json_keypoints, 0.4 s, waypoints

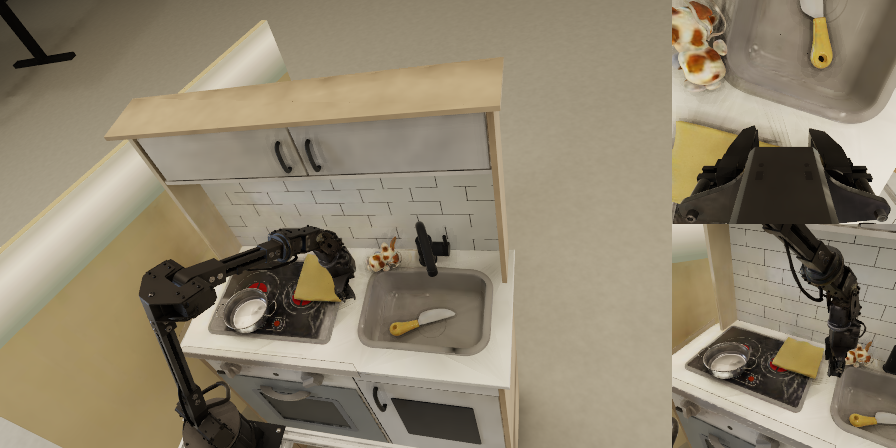R 308 -152 59, 4 -11 -99, -94 -33 0, 42. Camera -197 -500 851, 59 37 -71, 24 -93 -28
{"arm": {"points": [303.2, -138.9, 178.0, 336.9, -142.1, 58.8, 278.4, -162.4, 58.9]}}

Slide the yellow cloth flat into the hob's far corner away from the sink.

{"arm": {"points": [353.3, -55.4, 174.1, 384.8, -55.0, 54.1, 321.8, -59.0, 54.1]}}
